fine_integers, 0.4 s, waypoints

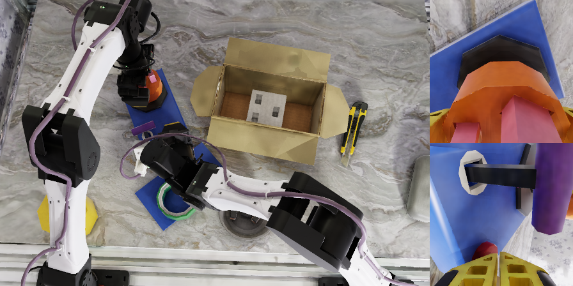R 348 124 72, 82 25 -51, 50 12 86, 0. L 448 198 105, 2 -4 -100, 100 -1 2, 78. Camera -3 -5 935, 35 3 -94, 4 -100 -2
34755,12436,7244,14090,18397,10707,0,44803,19757,10540,22022,21783,-239,7792

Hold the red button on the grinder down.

34569,12261,6769,14055,18673,10432,0,44918,19831,9741,22055,21812,-259,3761
